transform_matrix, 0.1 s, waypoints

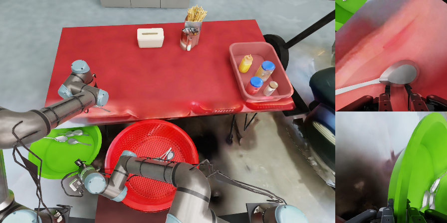R 282 413 -28, 43 50 -75, 57 49 66, 18. L 664 376 15, 0 0 -100, 64 77 -1, 26. Camera -2 -2 1078, 49 -4 -87, -2 -100 3
right matrix: -0.699 0.569 0.433 0.282 0.712 0.494 0.500 0.413 0.071 0.657 -0.750 -0.028; gripper: 0.018
left matrix: -0.767 0.642 -0.004 0.664 0.642 0.767 -0.004 0.376 0.000 -0.005 -1.000 0.015; gripper: 0.026

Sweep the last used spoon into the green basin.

right matrix: -0.699 0.569 0.433 0.281 0.711 0.494 0.500 0.412 0.071 0.658 -0.750 -0.028; gripper: 0.000
left matrix: -0.773 0.633 0.023 0.640 0.633 0.774 -0.010 0.397 -0.024 0.007 -1.000 0.015
